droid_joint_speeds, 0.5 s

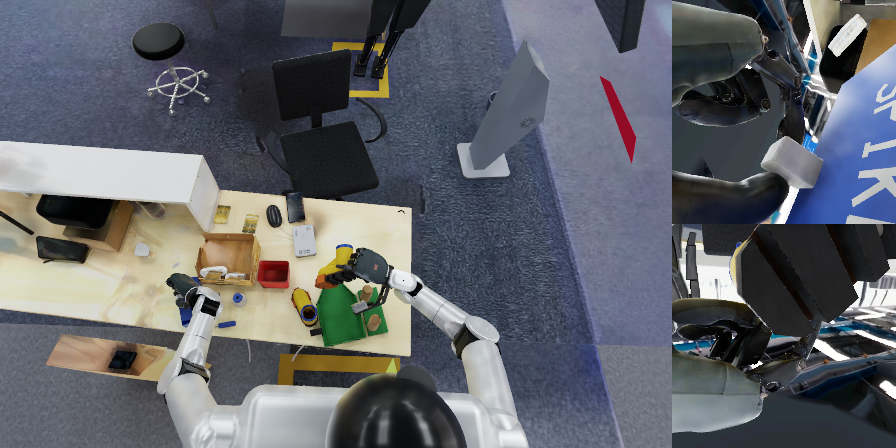R joints -53 -13 71 -65 40 -29 -29, 439 -5 262, 44 68 -59, 1 65 76, 54, tips 23 86 132, 2 163 142, -23 94 76, -48 99 82, -69 120 74. L joints -26 33 -29 -56 -78 -40 35, 398 578 99, -30 81 -49, -94 -35 -1, 13, tips 20 -66 81, 8 -128 134, -18 -101 65, -33 -120 76, -54 -128 64. Camera 46 55 1357, 45 -2 -89, -1 -100 2

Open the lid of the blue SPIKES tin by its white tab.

[0.00, 0.00, 0.00, 0.00, 0.00, 0.00, 0.00, 0.95, 0.000, 0.000, 0.000, 0.000, 0.000, 0.000, 0.000, 0.000, 0.000, 0.000, 0.000, 0.000, 0.000, 0.000, 0.000, 0.00, 0.01, 0.00, 0.00, 0.01, 0.00, 0.00, 0.68, 0.000, 0.002, -0.001, 0.002, -0.021, 0.010, 0.000, 0.000, 0.000, 0.000, 0.000, 0.000, 0.000, 0.000, 0.000]
